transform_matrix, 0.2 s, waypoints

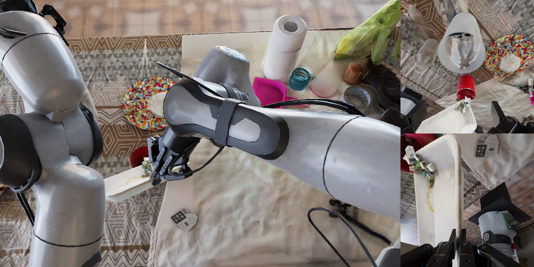R 311 130 253, -38 47 -79, -77 -64 -1, 8. L 614 381 324, -31 -35 -88, 73 -68 1, 88. Camera -16 44 1112, 45 -2 -89, -5 -100 0
right matrix: 0.510 -0.770 -0.384 0.311 -0.607 -0.638 0.474 0.130 -0.610 -0.008 -0.793 0.253; gripper: 0.008
left matrix: 0.607 0.730 -0.314 0.614 0.642 -0.683 -0.349 0.381 -0.469 0.010 -0.883 0.324; gripper: 0.088

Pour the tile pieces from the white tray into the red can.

right matrix: 0.381 -0.819 -0.430 0.325 -0.655 -0.567 0.500 0.154 -0.653 0.091 -0.752 0.255; gripper: 0.000
